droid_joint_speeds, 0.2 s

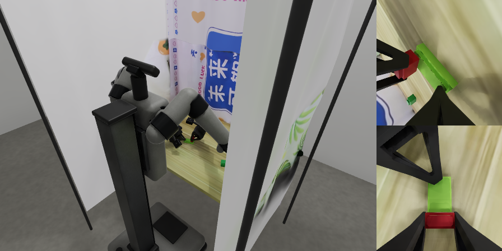R joints -29 34 -56 -103 -9 19 -62, 373 37 38, -19 55 -81, 94 34 0, 30. L joints -42 54 -98 -113 -43 39 -2, 347 86 24, 65 -34 -68, -49 50 -71, 0. Camera -524 -661 912, 64 52 -56, 63 -77 0

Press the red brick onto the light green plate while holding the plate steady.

[0.03, 0.00, 0.00, 0.04, -0.03, -0.03, 0.01, 0.72, 0.00, 0.00, 0.00, 0.00, 0.00, 0.00, 0.00, 1.00]
